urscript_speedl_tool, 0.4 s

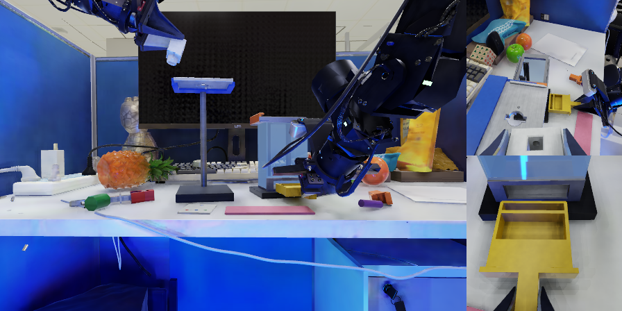R 131 74 467, -15 57 80, 98 1 18, 14. L -107 -214 528, 89 38 24, 29 -8 -95, 38. Camera 99, 0 2 100, 100 1 0

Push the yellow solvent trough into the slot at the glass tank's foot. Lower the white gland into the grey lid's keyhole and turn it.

speedl(in_tool([0.000, 0.000, 0.000, 0.00, 0.00, 0.00]), a=5) # right
rq_move(255) # right
speedl(in_tool([0.019, -0.043, 0.061, -0.16, 0.33, 0.17]), a=5) # left
rq_move(176) # left
